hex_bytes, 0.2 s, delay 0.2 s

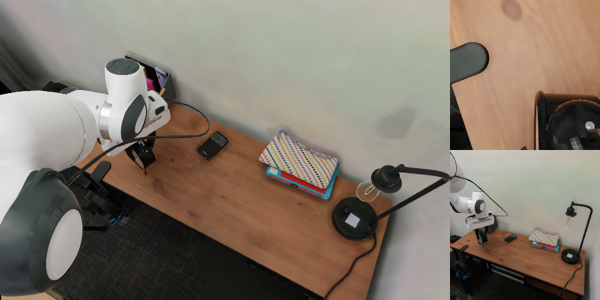R -248 845 416, -11 99 -12, 72 16 68, 49. Camera 929, 0 89 45, 100 0 0

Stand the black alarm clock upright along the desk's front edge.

7FA80182C800800800D38
